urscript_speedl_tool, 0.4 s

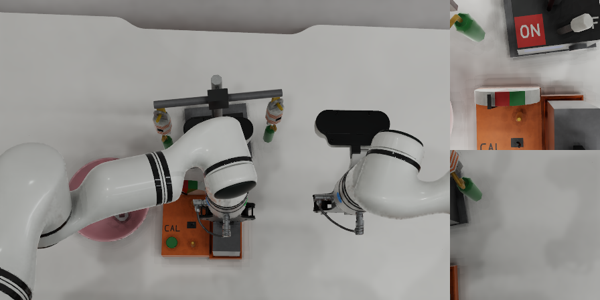R 180 926 201, 0 100 8, 100 0 0, 32. L 3 962 192, 0 100 0, 100 0 -1, 9. Camera 1057, 0 95 31, 100 0 0

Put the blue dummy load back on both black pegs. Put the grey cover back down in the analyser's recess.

speedl(in_tool([0.000, 0.000, 0.000, 0.00, 0.00, 0.00]), a=5) # right
rq_move(120) # right
speedl(in_tool([-0.001, 0.000, 0.031, 0.00, 0.00, -0.01]), a=5) # left
rq_move(255) # left
